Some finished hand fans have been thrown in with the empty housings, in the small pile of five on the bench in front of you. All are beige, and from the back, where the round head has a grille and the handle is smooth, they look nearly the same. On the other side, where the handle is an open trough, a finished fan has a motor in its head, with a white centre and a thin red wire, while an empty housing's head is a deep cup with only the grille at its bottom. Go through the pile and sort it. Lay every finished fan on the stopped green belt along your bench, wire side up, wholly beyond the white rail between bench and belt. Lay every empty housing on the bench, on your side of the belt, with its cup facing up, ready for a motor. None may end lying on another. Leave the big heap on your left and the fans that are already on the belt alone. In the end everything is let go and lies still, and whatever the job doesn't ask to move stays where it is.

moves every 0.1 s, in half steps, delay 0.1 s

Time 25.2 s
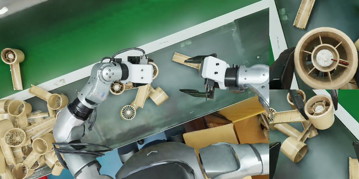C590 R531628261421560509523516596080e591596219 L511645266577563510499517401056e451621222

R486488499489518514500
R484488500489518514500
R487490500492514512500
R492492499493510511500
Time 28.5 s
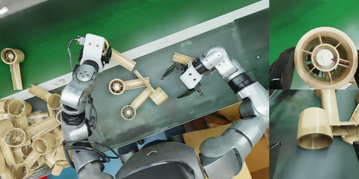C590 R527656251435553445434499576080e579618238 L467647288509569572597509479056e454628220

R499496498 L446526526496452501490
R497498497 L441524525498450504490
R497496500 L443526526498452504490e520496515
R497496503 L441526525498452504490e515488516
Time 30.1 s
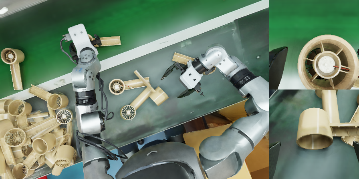C590 R527656251436553444433498575080e579613241 L449665296470572562593508536078e463629225

R499502496 L505490496499502506500
L508480491499502506500
L518452480501504504500
L521436472500506503500
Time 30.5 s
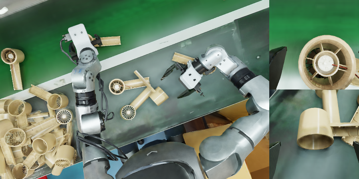C590 R527656251436553444434498575080e579611242 L449663296469571563593508536079e463630225

L520442474500506503500
L519442469499516498500
L521442462499524493500
Re498488507 L521446462499526493500
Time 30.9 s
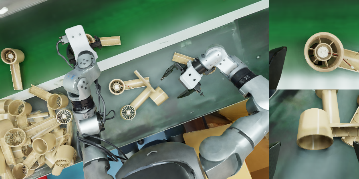C590 R527656251436553444433498575080e579611242 L452652291473572564594506533079e462630224

Re498486507 L521442459502532490500
L520438455503538487500e438472481
R505506496 L520454468502532490500
L535458467500536487500
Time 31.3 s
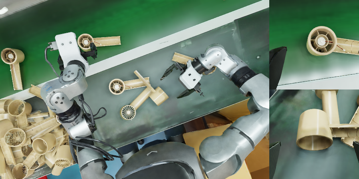C590 R526655251436553444433498574080e578610243 L451641284487571569598500518079e455627222

L538456461499538486500
L522466467500530490500
L531470465499534486500
L530468460497538484500
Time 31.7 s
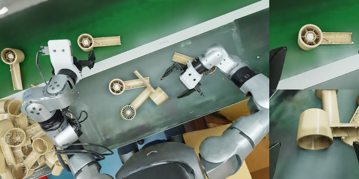C590 R527656251436553444433498575080e578610243 L455633279506570571600492500079e446621217

L524460450499540483500
L538470448499544480500e463458455
Re497490505 L534478447498544478500e474472459
Re497488505 L524482447499544483500
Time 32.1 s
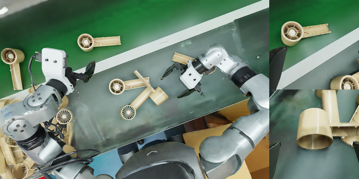C590 R527656251436553444433498575080e578609243 L459625271530567568595481476079e438613209

L517490448499542483500
L512494449500540482500
L508502447499538483500
L509504451503536485500e483480439
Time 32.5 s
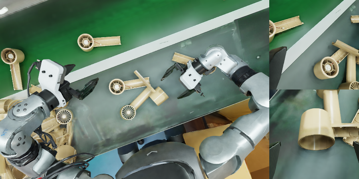C590 R527656251436553444433499574080e578608244 L463622261555561557583470452079e435610203

L507508468501526489500e489482455
L511508473501524489500
L511510476500522487500
L504510473500520490500
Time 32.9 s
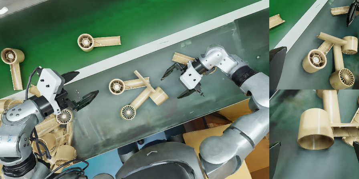C590 R527656251436553444433498574080e578608244 L465622255569555547570465438079e433607195

L502508480499514493500
L500508484499512496500
L500508484499510496500
L499510483499512496500
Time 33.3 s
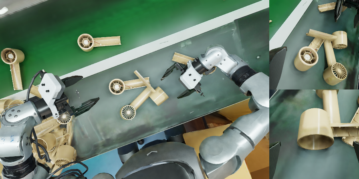C590 R527656251436553444433498574080e578608244 L466622251576551540562462431079e433607193

L499510486499510496500
Re497490505 L498508488499508496500
Re497490505 L497508490497506497500
L495508494
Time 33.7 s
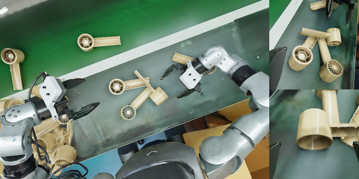C590 R526655251436553444433497574080e577608244 L467622249580548535555461426079e432608192

R502504496 L493510498
L492510499
L493510501
L493510501
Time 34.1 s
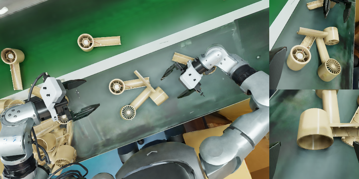C590 R527656251436553444433498574080e577607244 L467622248581548533554461425079e432607191

L493510501
L493510501
L493508501
L493508501
L493508501
L493508501
L493508501
L493508501
L493508501
L494508499
L494508499
L496506501
L496504501
